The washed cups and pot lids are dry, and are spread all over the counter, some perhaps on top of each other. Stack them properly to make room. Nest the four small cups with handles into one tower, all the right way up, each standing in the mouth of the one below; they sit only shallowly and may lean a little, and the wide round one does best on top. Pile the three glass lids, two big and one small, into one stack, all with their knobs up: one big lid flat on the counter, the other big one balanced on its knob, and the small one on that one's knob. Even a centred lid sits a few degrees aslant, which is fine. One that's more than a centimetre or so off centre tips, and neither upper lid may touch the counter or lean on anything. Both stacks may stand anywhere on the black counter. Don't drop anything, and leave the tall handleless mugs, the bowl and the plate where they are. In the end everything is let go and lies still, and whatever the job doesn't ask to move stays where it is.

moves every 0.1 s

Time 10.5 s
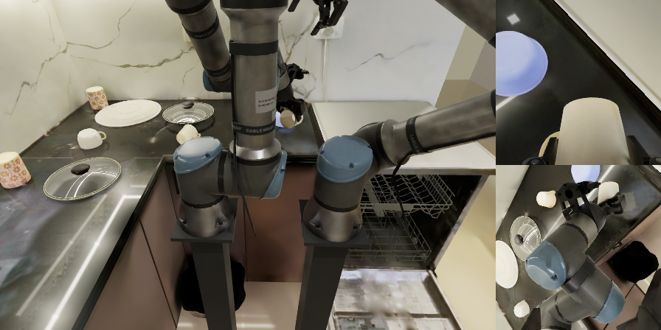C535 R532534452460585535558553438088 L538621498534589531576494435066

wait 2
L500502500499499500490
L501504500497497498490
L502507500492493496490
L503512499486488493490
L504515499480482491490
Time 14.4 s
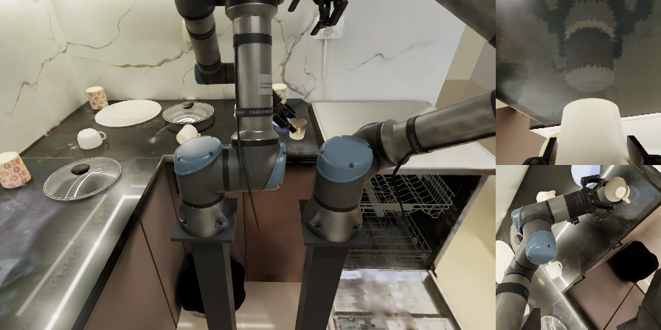C535 R532534452460585535558553438088 L545633499570564468540501592066

L500506499
L500505499
L500505499
L500504499
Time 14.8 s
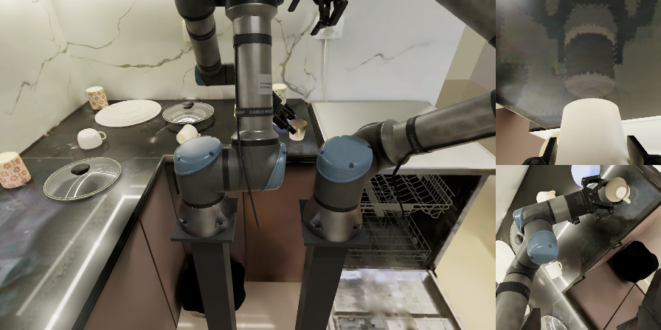C535 R532534452460585535558553438088 L545634499570564468540501592066

L500504499
L500504499
L500504499
L500505499
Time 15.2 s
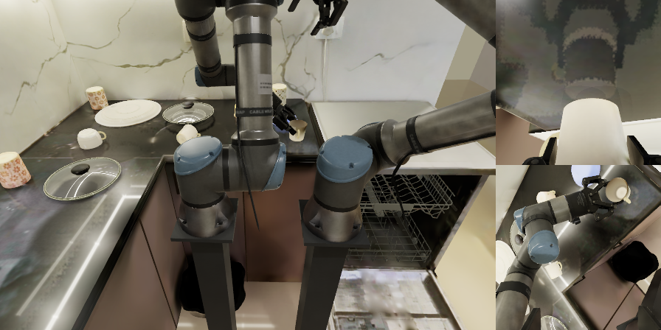C535 R532534452460585535558553438088 L545635499570564468540501592066

L500505499
L500505499
L500505499
L500504499
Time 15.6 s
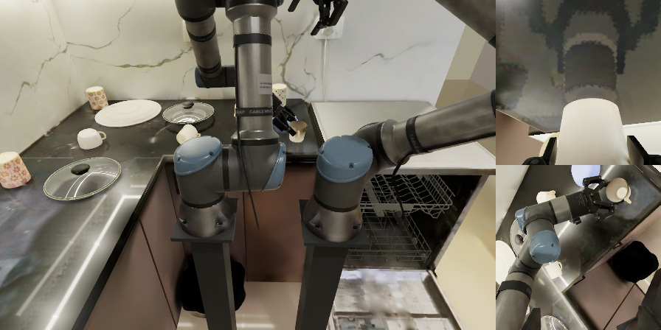C535 R532534452460585535558553438088 L545636499570564468540501592066

L500503499
hold
hold
hold
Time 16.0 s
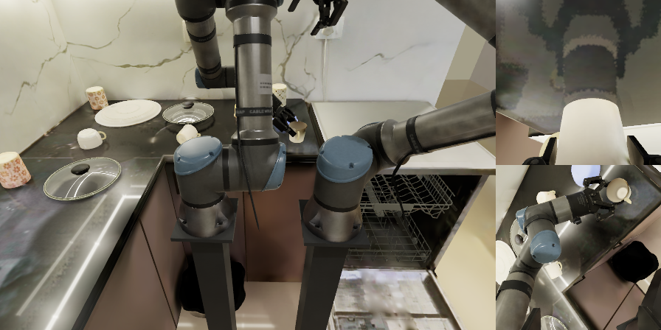C535 R532534452460585535558553438088 L545636499570564468540501592066

L500500500500500500522
L500500500500500500522
L500500500500500500522
L500499500500500500522
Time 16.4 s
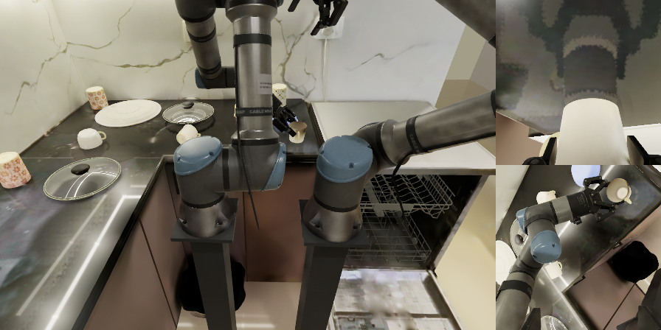C535 R532534452460585535558553438088 L545636499570564468540501592073

L500499500500500500522
L500499500500500500506
L500493500
L500487500
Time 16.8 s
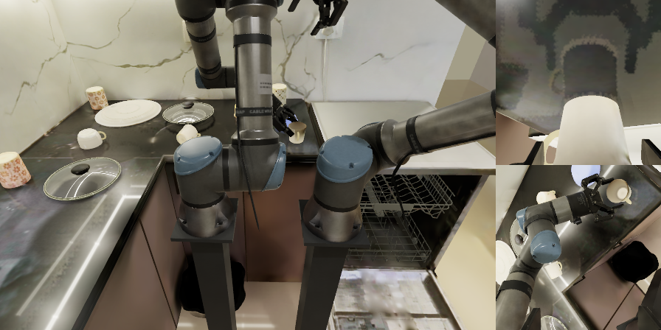C535 R532534452460585535558553438088 L545636498570564468540502592087

L500481500
L500477501
L500476501
L500475501
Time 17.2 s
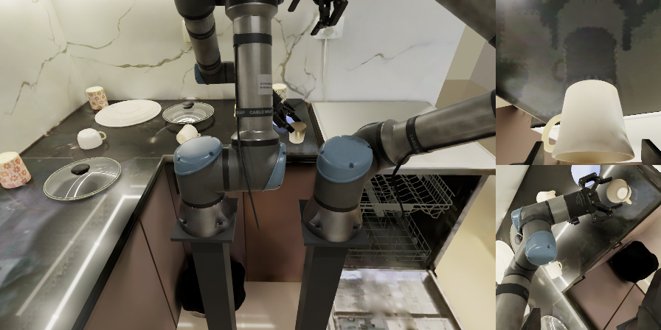C535 R532534452460585535558553438088 L545631498570564468540502592087

L500474501
L500477501
L500482501
L500488501
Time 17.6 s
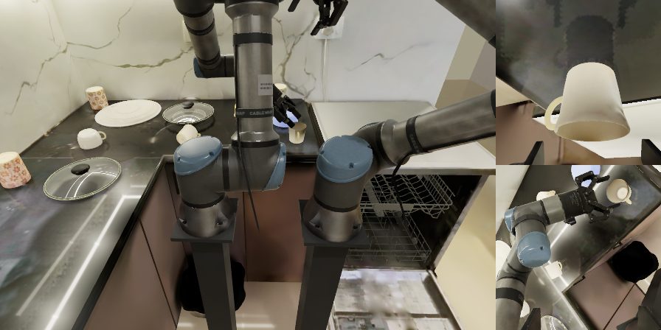C535 R532534452460585535558553438088 L545626498570564468540502592087

L500493501
L500496501
L500497501
L500498501
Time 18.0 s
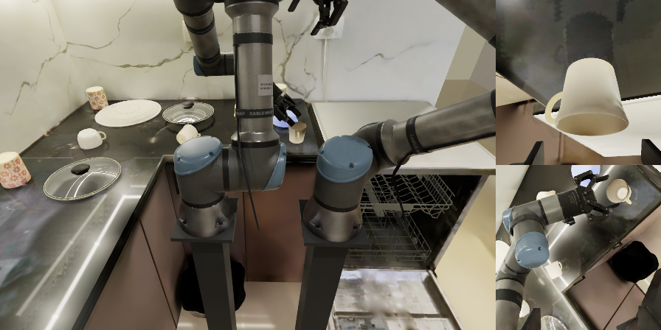C535 R532534452460585535558553438088 L545625498570564468540501592087

hold
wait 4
L498502501499500501500
L491503504497498503500
L481506507493496508500
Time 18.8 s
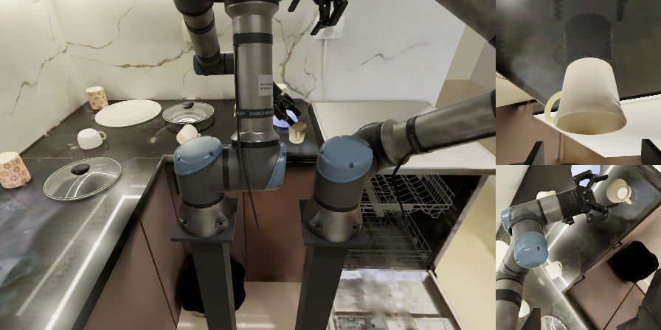C535 R532534452460585535558553438088 L545625499569565468540502592087

L468509511488492513500
L454512515483488519500
L439513518478485524500
L425514520474481529500
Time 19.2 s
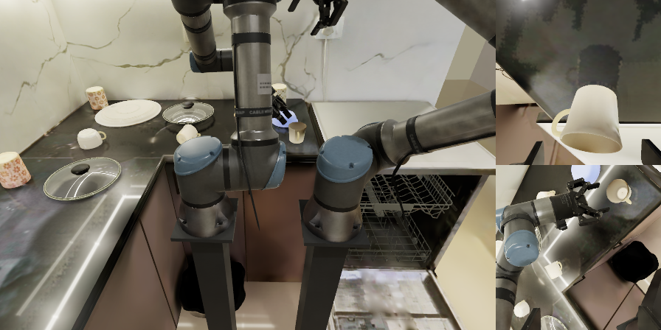C535 R532534452460585535558553438088 L537627502564569466533515593087

L413513521471478533500
L401511520470476537500
L391507518469474540500
L383503515468472543500
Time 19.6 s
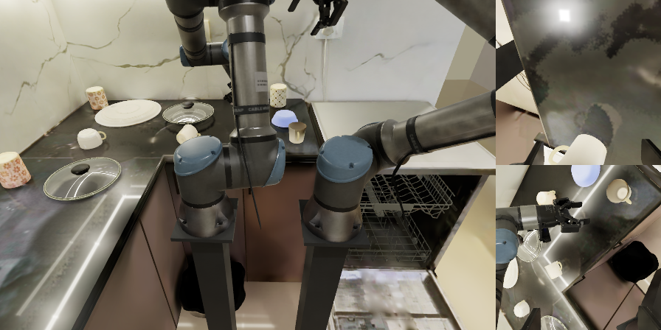C535 R532534452460585535558553438088 L512630507548577458503547588087

L377499512469471545500
L374494508470471546500
L373489505471472547500
L374485502473473546500
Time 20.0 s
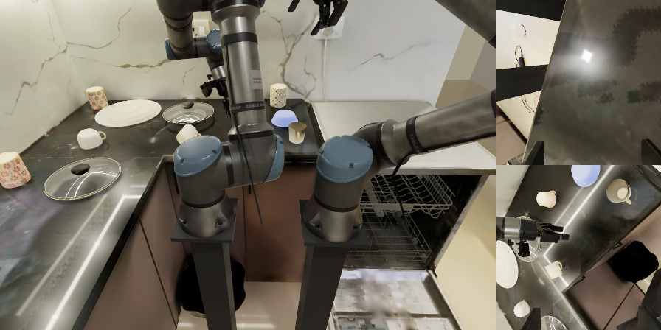C535 R532534452460585535558553438088 L482629509530579447463561570087

L378481499476474545500
L384479497478476543500
L393478495481479540500
L404478494484482536500
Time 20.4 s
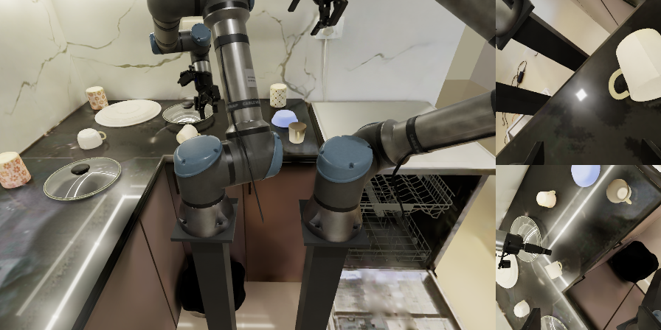C535 R532534452460585535558553438088 L454624509514576436430553548087

L418480494487485531500
L434483494490488525500
L452487496493491518500
L469492497495495512500
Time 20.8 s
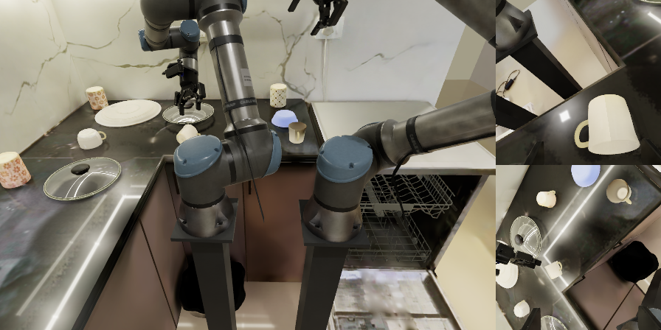C535 R532534452460585535558553438088 L437619508504572430415539535087

L482496498497497507500
L491499499498499504500
L496500499
L498501499
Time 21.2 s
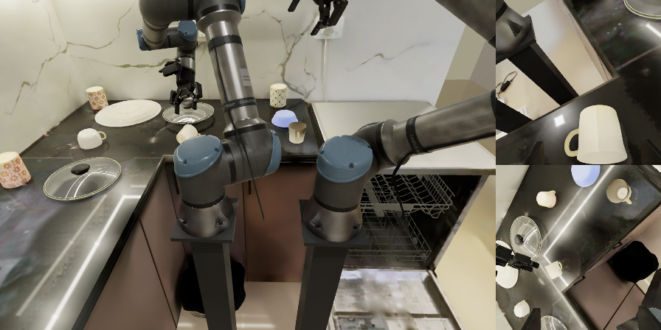C535 R532534452460585535558553438088 L434618507502571429413536533087

hold
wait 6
L500506500
L500512500
L500517500501499499500
